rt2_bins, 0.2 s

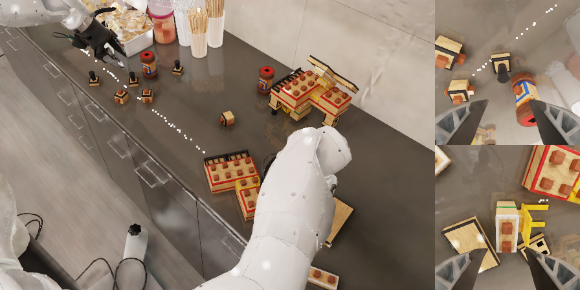R 546 -291 114, 29 9 -95, 23 96 16, 40. L 528 433 102, 44 -23 -87, 62 78 11, 45. Camera 133 -458 807, 42 46 -78, 74 -67 0

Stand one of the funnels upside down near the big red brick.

0 128 128 128 128 128 128 121 130 126 140 151 121 110 106
